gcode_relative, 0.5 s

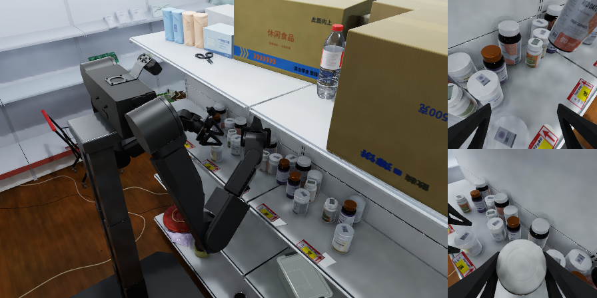R 420 -140 213, 64 66 -40, 72 -70 0, 49. L 380 35 122, 64 -59 -49, -67 -74 3, 77. Camera -298 -921 870, 49 67 -56, 81 -59 0

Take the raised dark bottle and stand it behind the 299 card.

T1 G91 G1 X2.9 Y66.5 Z-17.5 A-7.0 B6.4 C14.2 S7.2
T2 G91 G1 X11.8 Y-15.0 Z11.3 A-7.5 B-8.7 C-15.8 S84.4
